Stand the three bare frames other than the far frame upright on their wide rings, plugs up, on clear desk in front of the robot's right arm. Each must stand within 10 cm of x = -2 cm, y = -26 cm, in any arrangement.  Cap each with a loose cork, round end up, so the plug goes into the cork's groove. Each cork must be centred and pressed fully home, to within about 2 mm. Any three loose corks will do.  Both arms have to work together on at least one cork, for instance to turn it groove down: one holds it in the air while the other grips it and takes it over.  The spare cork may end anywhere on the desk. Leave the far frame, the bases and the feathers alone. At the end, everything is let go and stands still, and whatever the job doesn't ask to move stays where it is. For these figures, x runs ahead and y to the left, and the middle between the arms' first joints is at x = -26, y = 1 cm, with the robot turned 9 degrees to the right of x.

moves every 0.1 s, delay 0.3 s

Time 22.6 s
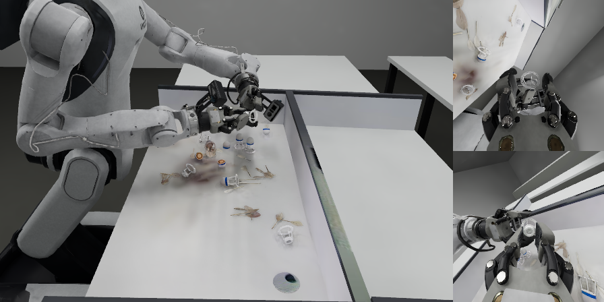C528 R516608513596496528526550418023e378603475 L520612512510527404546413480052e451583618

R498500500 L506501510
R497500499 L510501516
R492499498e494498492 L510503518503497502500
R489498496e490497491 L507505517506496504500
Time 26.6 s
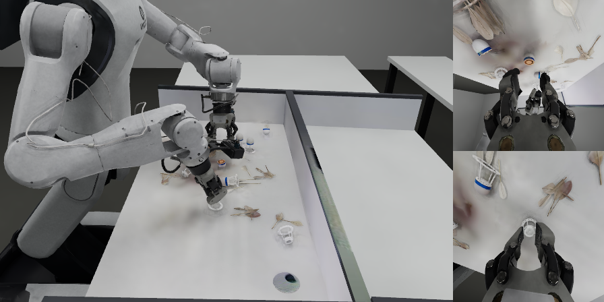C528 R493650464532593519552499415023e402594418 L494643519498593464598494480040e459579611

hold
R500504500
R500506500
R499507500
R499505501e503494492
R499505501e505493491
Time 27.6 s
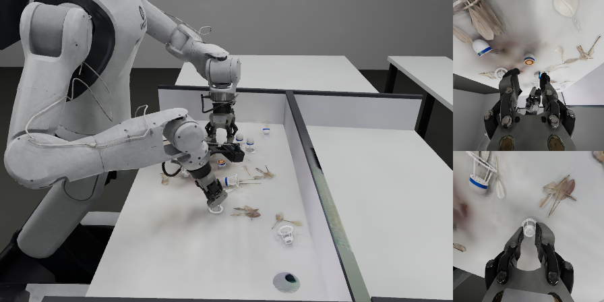C528 R493653464532593519552499415023e403593416 L494643519498593464598494480040e459579611

R499505500e504495494
R500500500
R500500500500500500490
hold
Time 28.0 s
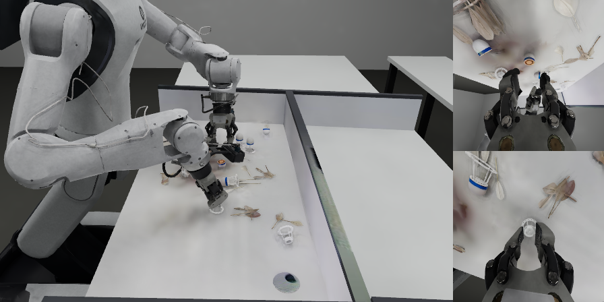C528 R494653464533592520552499415023e404592415 L494643519498593464598494480040e459579611

hold
hold
hold
R500500500500500500523 L501507498
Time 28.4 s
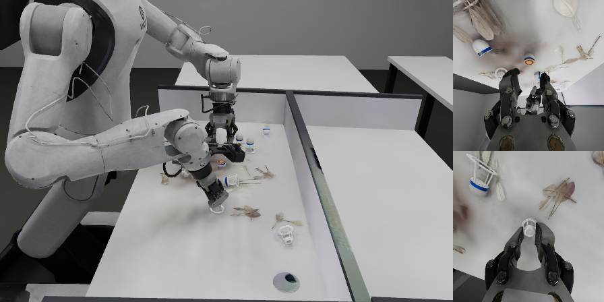C528 R494653465533592520552500415023e405591414 L494643519498593464598494480040e459579611

R500500500500500500523 L501514497499500499500
R500500500500500500519 L499519497498500499500
L498520497
R500497500 L498517498
R500494500e504493493 L499513498
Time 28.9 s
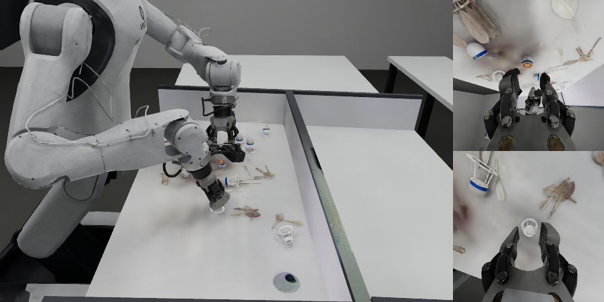C528 R494653465533592520552499415045e405591414 L495648518500593462598492480040e458580610

R500488500e505491491 L499509499e502497500
R501484500 L499506500e503496501
R501480501 L501503501
R501477500 L501502501
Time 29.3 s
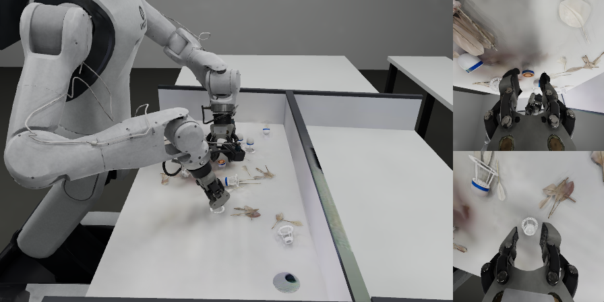C528 R493651464533592520552500415045e405590412 L495653517499593462598493481040e457582609

R502479500e507488489 L500501500500500499460
R502483500e509486488 L500501500500500499460
R501491499 L499501499499500500475
R500497500 L499500499499500500477e503497501
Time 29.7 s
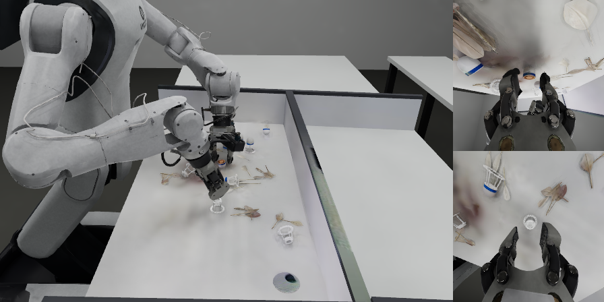C528 R493643465533592520552500414045e407587410 L495654518500593462598492481025e458581609

L499500500500500500477e503496501
L499501500501501500477
L500498500
L500495500
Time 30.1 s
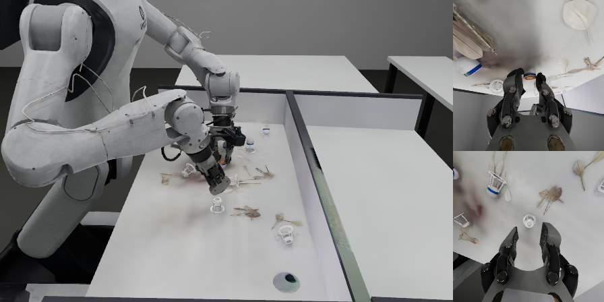C528 R494641464533592520552499415045e408584408 L495654517500592462598492481024e458580610

L500488499
Re505492494 L500481499
Re506490492 L502478498
L502481499
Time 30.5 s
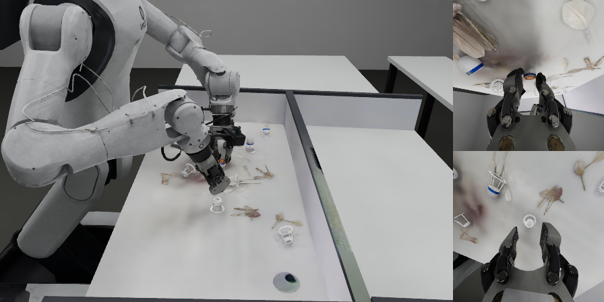C528 R494641464533592520552499415045e409584407 L494652518499593463598493480024e459579610

L502485499
L502488499
L501489499
Re504493495 L501491499
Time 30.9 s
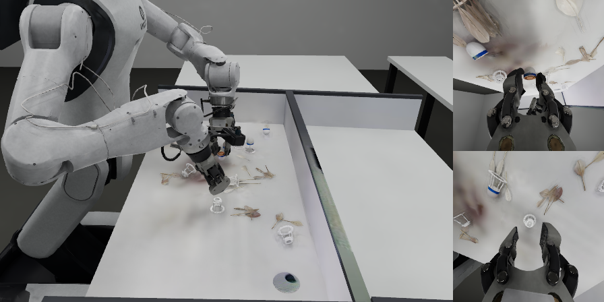C528 R493641464533592520552499415045e410582405 L494645518500593463598492480024e460577611

Re505492494 L501492499
L501492499
L502491499
L502493499
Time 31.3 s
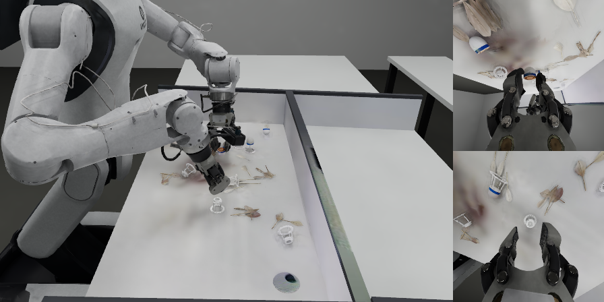C528 R494641464533592520552500415045e410580405 L494642518500593463598492480024e461576612

L502496499
L501498499
L501498499
L501498499
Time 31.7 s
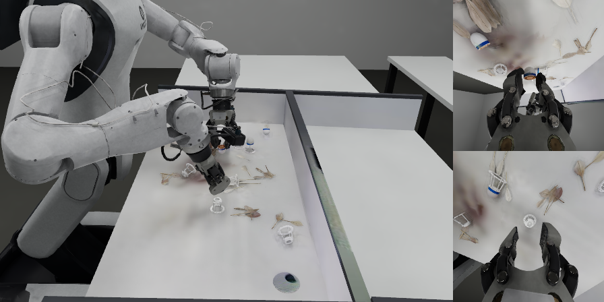C528 R494641464533592520552499415045e411580404 L495640518500593463598492480024e461575612

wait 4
L499499500499501496490
L499498501499503493490
L497498502500506488490
L497498503501508484490
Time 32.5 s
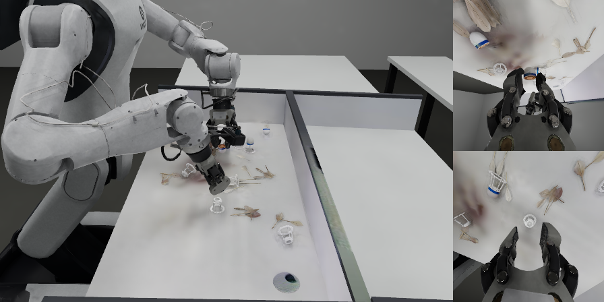C528 R494641464533592520552499415045e411580404 L495639517503592462597489480024e461575613

L494497502500508484490
Re504494496 L495497503500508484490
Re504493496 L493496504500509484490
L493494505500509484490
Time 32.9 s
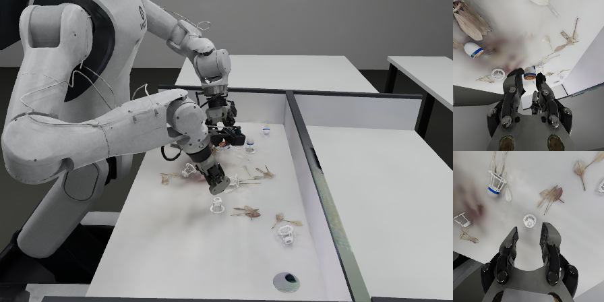C528 R494641464533592520552499415045e411579404 L496637518520590461590468471024e458575617

R500497504502501503495 L492493505500508484490
R501495508505502506495 L493492505500508484490
R503491514509503509500 L491492506501509485490
R504488517511503511500e519505506 L492491507501508484490
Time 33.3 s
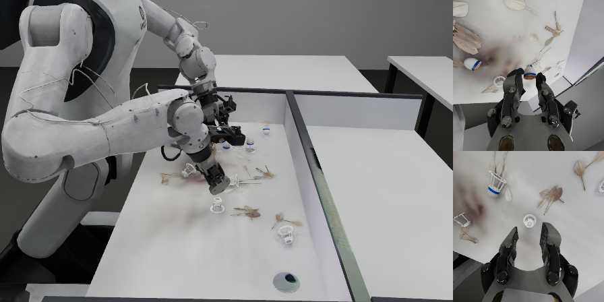C528 R493641465531593520552501414044e413579404 L496633520538583458575446461024e454574623

R507484522512504512500e525504507 L492489507500508484490
R507482525511504513500 L491489508500509484490
R507480529511503511500 L492489509501508485490e485494517
R507479531510503510500e527502511 L492489509501507487490e486495515
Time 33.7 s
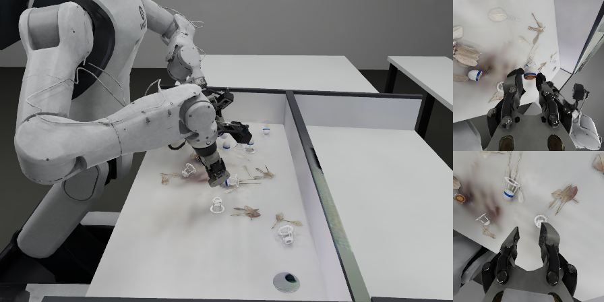C528 R493636473514593535544526414041e420581407 L495627523554569452550428452024e450571630

R505485524507502507500e522495504 L492493506500505491490
R505485522506501506500 L494495505500504492490
R504482528508502508500 L494494505500505490490
R505480532508502509500 L494493506501506490490
